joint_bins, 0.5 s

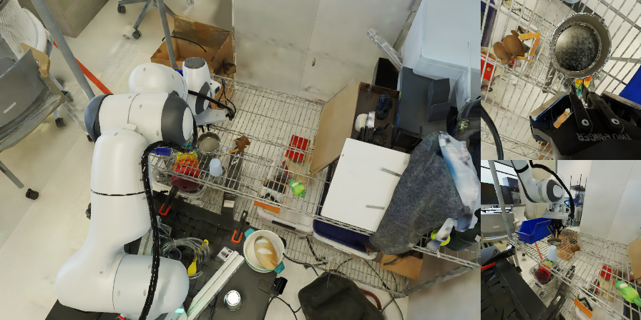R joints 21 50 -6 -94 5 144 -22, 647 180 2, -1 -3 -100, -57 82 -1, 18. Camera -24 -260 1096, 47 20 -86, 40 -92 0

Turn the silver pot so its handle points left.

122 121 142 115 111 133 73 1
